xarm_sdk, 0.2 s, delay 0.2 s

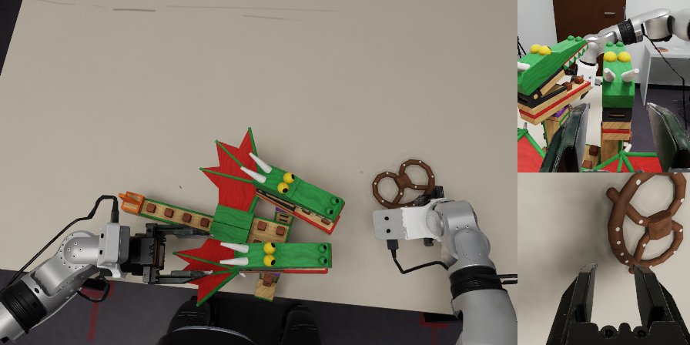R 324 -297 63, 34 -3 -94, 92 23 33, 29. L 190 51 244, 9 -99 7, -100 -9 1, 44. Camera 99 -30 919, 30 3 -95, 9 -100 0
right.set_servo_cartesian([324.1, -297.0, 63.0, 160.7, 6.3, 102.0])
right.set_gripper_position(299)
left.set_servo_cartesian([189.6, 51.4, 244.2, 5.0, -85.7, 89.8])
left.set_gripper_position(462)

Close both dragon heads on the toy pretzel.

right.set_servo_cartesian([343.2, -298.8, 55.1, 178.5, 22.3, 125.9])
right.set_gripper_position(304)
left.set_servo_cartesian([189.5, 51.4, 244.0, 6.0, -85.6, 88.9])
